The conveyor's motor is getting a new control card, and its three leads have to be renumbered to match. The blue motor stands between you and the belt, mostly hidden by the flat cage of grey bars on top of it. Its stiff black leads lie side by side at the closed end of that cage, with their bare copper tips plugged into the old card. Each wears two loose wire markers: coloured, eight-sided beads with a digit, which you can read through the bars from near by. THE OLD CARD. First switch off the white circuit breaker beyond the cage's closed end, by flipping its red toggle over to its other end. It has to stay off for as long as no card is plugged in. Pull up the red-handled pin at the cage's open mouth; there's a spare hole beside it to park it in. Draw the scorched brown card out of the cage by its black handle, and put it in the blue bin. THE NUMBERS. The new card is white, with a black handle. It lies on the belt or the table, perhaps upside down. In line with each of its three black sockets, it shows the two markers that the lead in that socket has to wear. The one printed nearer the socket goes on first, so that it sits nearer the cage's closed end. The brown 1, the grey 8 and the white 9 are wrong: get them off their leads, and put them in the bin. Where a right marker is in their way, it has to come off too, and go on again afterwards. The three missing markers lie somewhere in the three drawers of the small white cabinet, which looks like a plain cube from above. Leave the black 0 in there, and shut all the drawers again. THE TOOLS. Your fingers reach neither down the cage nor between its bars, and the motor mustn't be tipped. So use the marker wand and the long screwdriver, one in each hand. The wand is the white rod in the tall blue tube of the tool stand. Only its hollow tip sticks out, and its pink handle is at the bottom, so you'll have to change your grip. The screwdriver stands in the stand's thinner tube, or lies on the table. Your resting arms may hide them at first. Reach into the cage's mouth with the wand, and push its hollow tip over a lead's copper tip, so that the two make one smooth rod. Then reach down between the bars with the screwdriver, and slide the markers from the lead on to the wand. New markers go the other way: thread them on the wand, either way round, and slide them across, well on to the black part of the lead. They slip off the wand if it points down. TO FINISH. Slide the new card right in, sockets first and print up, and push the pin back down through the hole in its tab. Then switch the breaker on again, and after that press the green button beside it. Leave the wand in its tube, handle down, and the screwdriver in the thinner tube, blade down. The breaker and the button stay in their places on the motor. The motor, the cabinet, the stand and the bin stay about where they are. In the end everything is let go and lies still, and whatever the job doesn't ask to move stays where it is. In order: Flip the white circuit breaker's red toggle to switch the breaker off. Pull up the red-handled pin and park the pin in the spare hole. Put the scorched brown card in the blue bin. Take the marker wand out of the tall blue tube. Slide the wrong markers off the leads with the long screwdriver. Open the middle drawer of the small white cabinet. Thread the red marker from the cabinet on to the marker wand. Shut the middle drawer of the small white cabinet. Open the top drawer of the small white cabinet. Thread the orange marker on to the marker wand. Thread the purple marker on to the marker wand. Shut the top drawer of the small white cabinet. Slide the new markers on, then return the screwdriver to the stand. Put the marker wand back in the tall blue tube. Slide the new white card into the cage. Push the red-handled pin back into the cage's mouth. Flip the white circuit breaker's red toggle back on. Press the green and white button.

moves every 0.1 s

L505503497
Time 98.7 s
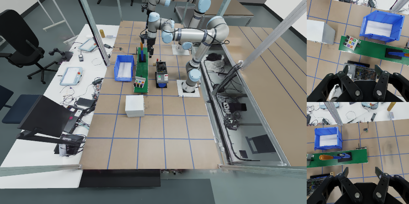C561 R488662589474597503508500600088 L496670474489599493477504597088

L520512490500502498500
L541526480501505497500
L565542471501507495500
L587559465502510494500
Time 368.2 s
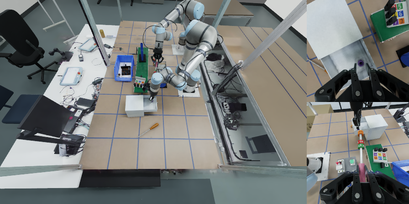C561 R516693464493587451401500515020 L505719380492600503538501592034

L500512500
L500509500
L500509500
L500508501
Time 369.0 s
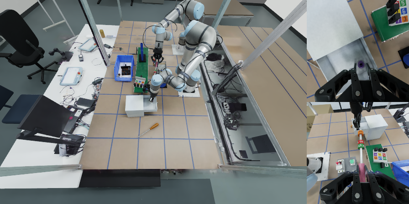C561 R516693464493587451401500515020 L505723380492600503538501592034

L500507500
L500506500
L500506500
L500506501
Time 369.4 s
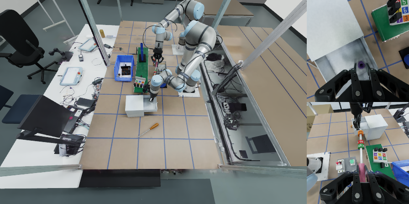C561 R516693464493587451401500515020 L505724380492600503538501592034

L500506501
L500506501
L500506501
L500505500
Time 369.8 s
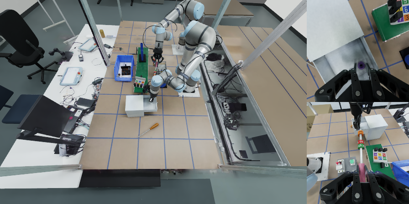C561 R516693464493587451401500515020 L505725380492600503538501592034

L500505500
L500505500
L500506500
L500505501
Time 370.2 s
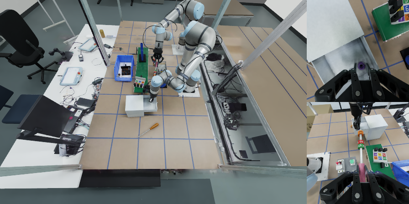C561 R516693464493587451401500515020 L505726380492600503538501592034

L500504501
L500503501
L500502501
hold
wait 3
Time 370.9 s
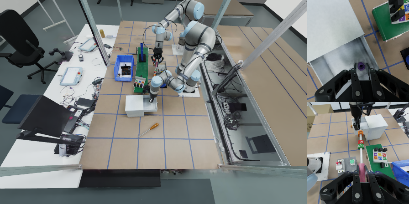C561 R516693464493587451401500515020 L505727380492600503538500592034

hold
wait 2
L500500499500500500465
L500500499500500500465
L500500499500500500465
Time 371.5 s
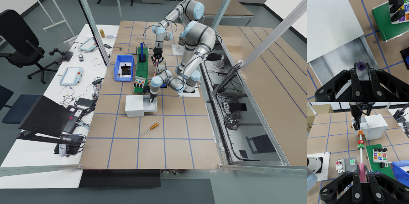C561 R516693464493587451401500515020 L505727380492600503538500592029

hold
L500499499500500500476
L500499500500500500476
L500499500500500500476
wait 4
L500482500
L500465500
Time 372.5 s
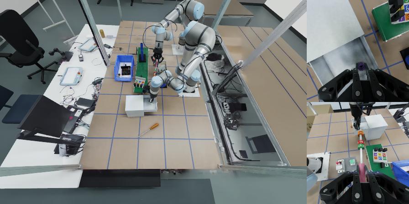C561 R516693464493587451401500515020 L505726380493600503538500592024

L500452500
L500445501501499499490
L501450504502496495490
L501457506504493492490
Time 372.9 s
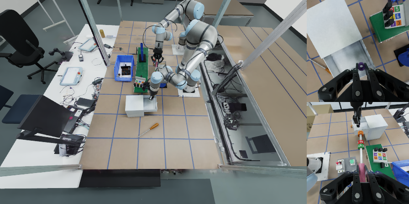C561 R516693464493587451401500515020 L506715380494600504537499593024

L502466510507489488490
L502473513509485485490
L503478516511483482490
L503481517512481479490
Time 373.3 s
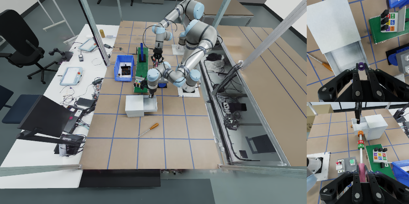C561 R516693464493587451401500515020 L506707383504599511526489596024

L503482518512480478490
L503483519512479477490
L503483519513479477490
L503483519513478477490
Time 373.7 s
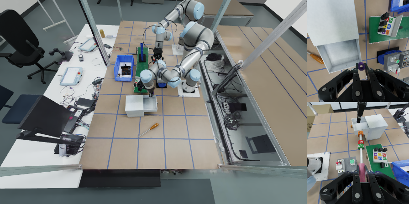C561 R516693464493587451401500515020 L507703387520595523506476597024

L503483519513478477490
L502483519513478477490
L502483520513478477490
L502483520513478477490
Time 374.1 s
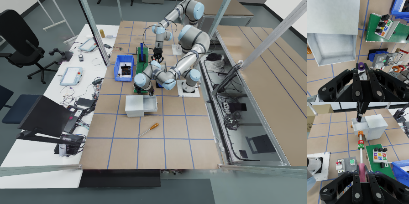C561 R516693464493587451401500515020 L508699392532587537483466593024

L502482520513479476490
L502482519513479476490
L501482519513479476490
L501482518513478477490
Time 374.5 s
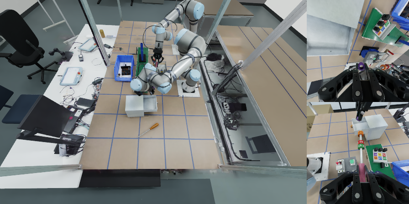C561 R516693464493587451401500515020 L508694397540575553461462584024

L501482518513478477490
L501482518513478477490
L501483518513478477490
L501483518513478477490
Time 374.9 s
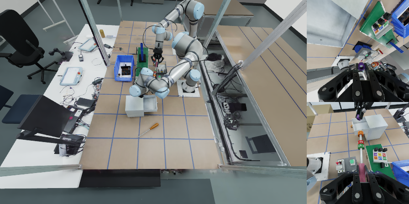C561 R516693464493587451401500515020 L508690401542561567439463571024

L501483518513478477490
L500482518513478477490
L500482518513478477490
L500482518514478476490
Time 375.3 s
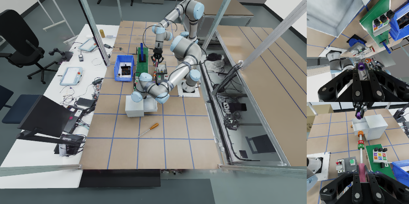C561 R516693464493587451401500515020 L509685406538546580422470554024

L500482518514478476490
L500482518514478476490
L500483518514478477490
L500483518513479477490
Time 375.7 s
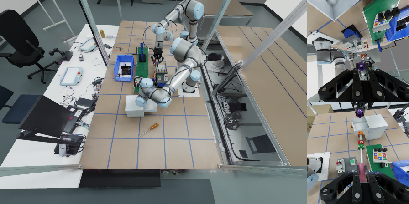C561 R516693464493587451401500515020 L509681410530529591409481536024

L499483518513479477490
L499483518513479477490
L499486513510484482490
L500490509507488488490
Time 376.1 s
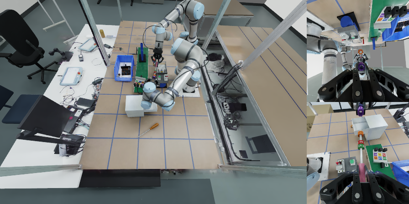C561 R516693464493587451401500515020 L509677414518515597402496519024

L500494505504493493490
L500497503502496496490
L500498502
hold
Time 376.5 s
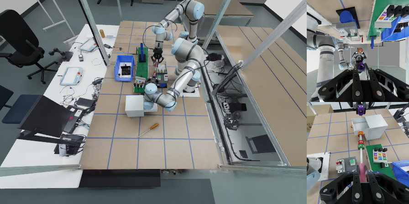C561 R516693464493587451401500515020 L509676415514512598401500514024

hold
hold
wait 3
L500505501
L500509502
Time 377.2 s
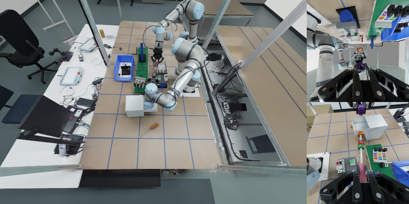C561 R516693464493587451401500515020 L509676415514512598401500514024

L501514503
L501517504
L500518505
L500519505
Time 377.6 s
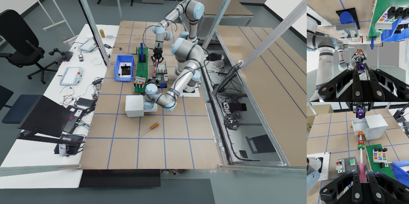C561 R516693464493587451401500515020 L509679416514512598401500514024

L500519505
L500520505
L500520505
L500520505
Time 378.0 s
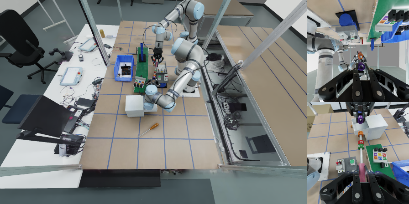C561 R516693464493587451401500515020 L509683417514512598401500514024

L500520506
L500519506
L500516506
L500513507
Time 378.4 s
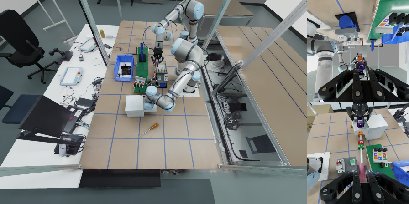C561 R516693464493587451401500515020 L509687418514512598401500514024

L500510508
L501507508
L500505507
L500503505
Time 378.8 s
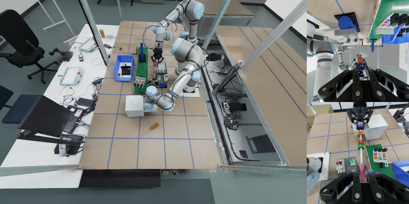C561 R516693464493587451401500515020 L509689420514512598401500514024

L500502505
L501501505
L501501506
L501501507
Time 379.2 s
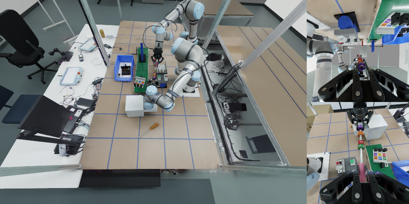C561 R516693464493587451401500515020 L510689421514512598401500514024

L501501508
L501501509
L501501510
L501501510
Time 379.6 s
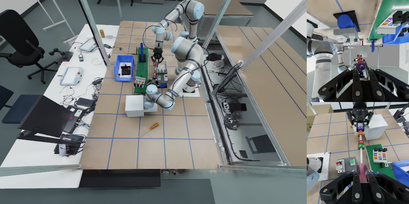C561 R516693464493587451401500515020 L510690423514512598401500514024

L501500510
L501500508
L501500507
L500499507
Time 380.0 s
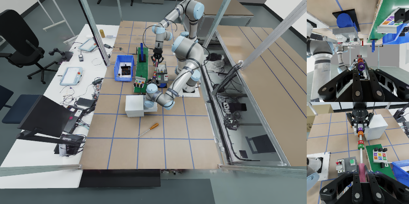C561 R516693464493587451401500515020 L510689425514512598401500514024

L500499507
L500499506
L500499506499500500490
L501499505
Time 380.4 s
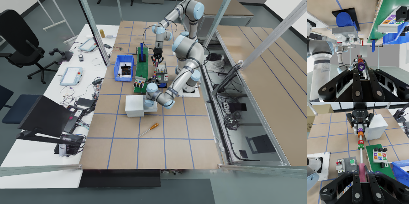C561 R516693464493587451401500515020 L510689427514512598401500514024

L501499505
L501499504499500501490
L500499504
L500499504
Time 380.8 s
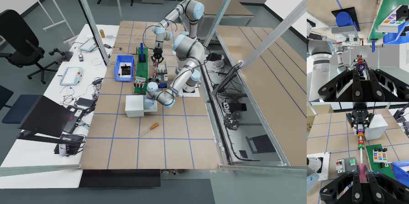C561 R516693464493587451401500515020 L511689428514513598401500514024

L500499504499501500490
L500499504
L500499504
L500499504499500500490
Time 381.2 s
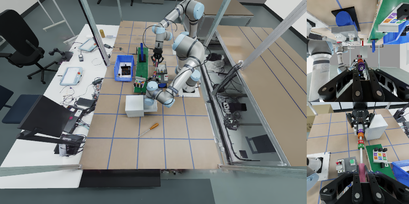C561 R516693464493587451401500515020 L510689428514513598401500514024

L501499504
L501499504
L500499503
L500500502
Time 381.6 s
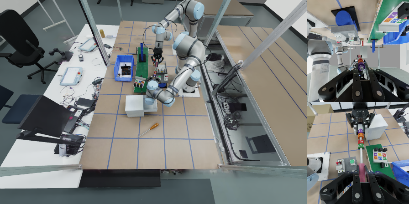C561 R516693464493587451401500515020 L511688429514514598401500514024

hold
hold
hold
L500500501499500500514
L500500501499500500511
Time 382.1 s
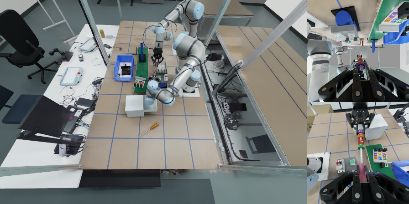C561 R516693464493587451401500515020 L511688430514514598401500514024

L500500500499500500511
L500500500499500500511
L500500500500500500508
hold
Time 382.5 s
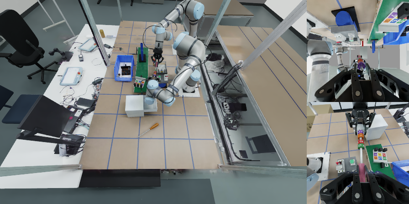C561 R516693464493587451401500515020 L511688430514515598401500514034

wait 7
L499489498
L499477495
L499473493
L499473491
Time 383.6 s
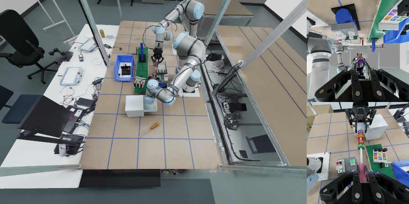C561 R516693464493587451401500515020 L511685429514514598401500514034

L499477487
L498481484
L498486485
L499491484498501502500
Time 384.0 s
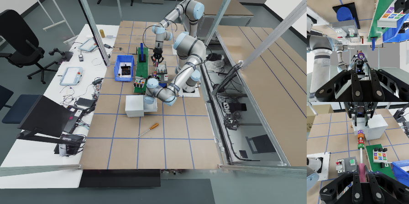C561 R516693464493587451401500515020 L510680426514515598401500514034

L499495483497502503500
L501499482494504506500
L502502481492505508500
L504507480489507512500
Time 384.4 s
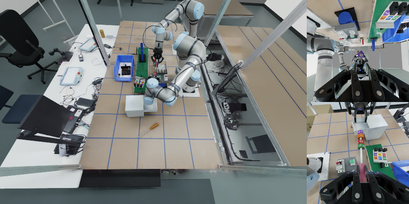C561 R516693464493587451401500515020 L510679422516519597401497517034

L505511480487508514500
L506511482487508514500
L506512482485508515500
L507513481485509516500
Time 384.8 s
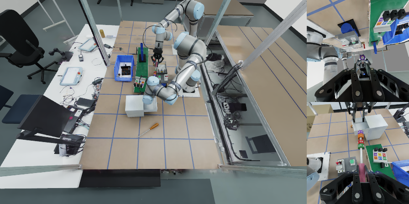C561 R516693464493587451401500515020 L511682418520531593404488524034

L506512482485508515500
L507513482485509516500
L507513482485509516500
L506513483486508515500
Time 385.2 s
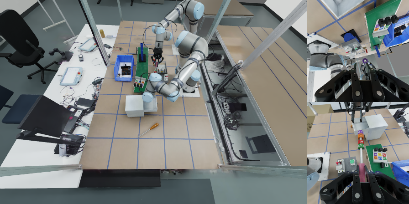C561 R516693464493587451401500515020 L513685413521544587408479533034

L506513482485509516500
L507513481485509516500
L506512483486508516500
L506513482485509516500
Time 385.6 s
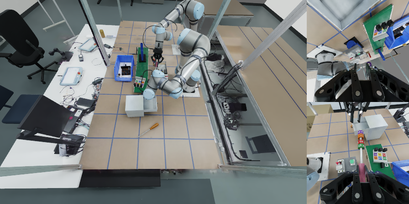C561 R516693464493587451401500515020 L515689409521557580414472542034

L506513481485509516500
L506512482485508515500
L506513482485509516500
L506513481484509516500
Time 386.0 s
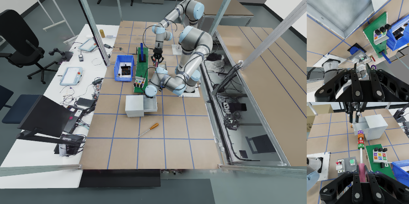C561 R516693464493587451401500515020 L516692405518568571421467552034

L506512483485508515500
L506513482485509516500
L506513481485509516500
L506512482486509515500
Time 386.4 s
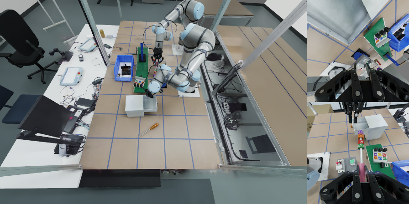C561 R516693464493587451401500515020 L517695401513578561430464562034

L506512482485509516500
L506512481485509516500
L506512482486508515500
L506512482485508516500
